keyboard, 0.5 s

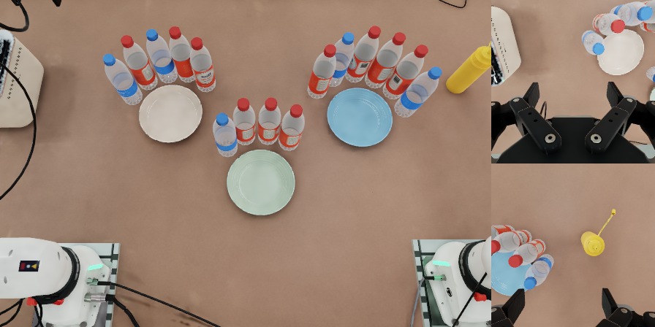R 591 645 594, -1 100 -3, 100 1 -5, 88. L -462 628 577, 1 100 -3, 100 -2 -6, 88. Camera 1048, -2 95 31, 100 2 0

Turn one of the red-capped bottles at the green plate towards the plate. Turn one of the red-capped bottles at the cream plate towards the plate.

R> a53 f6 s20 q5 x34 L> d19 f10 w8 q1 x34
